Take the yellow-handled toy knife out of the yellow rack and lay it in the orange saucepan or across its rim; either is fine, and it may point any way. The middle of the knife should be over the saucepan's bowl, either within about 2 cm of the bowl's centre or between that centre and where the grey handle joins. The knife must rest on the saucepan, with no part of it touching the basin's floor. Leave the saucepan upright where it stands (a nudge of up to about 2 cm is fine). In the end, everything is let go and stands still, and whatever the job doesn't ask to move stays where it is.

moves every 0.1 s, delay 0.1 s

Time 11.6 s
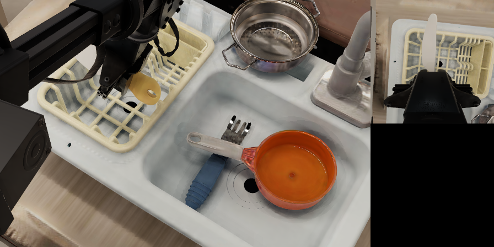C558 R485626342477597511457500410020

R535497487501498498490
R534499487501499497490
R534501487501498497490
R535501486501497498490
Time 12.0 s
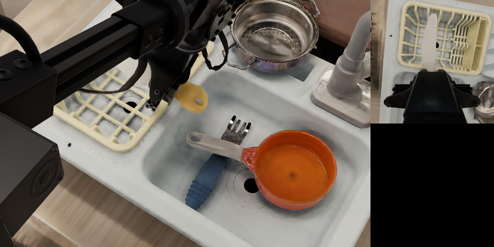C558 R497624338481597513462505408020

R533502486501499498490
R533503485501499498490
R535504485501498498490
R532505486501499498490
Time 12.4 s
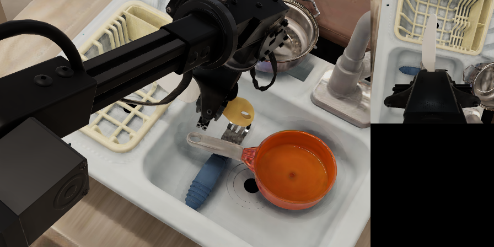C558 R510626334484598513466507406020

R531507486501499498490
R531508487501498497490
R530508488501499497490
R520505490
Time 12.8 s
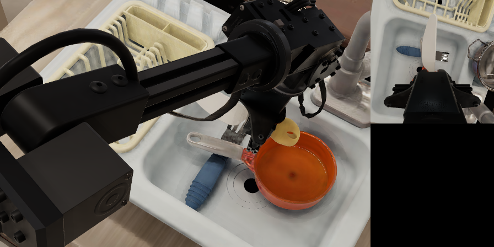C558 R520629329485598513471508405020

R516505492501499498490
R516506493502498497490
R515506492502499497490
R512505493
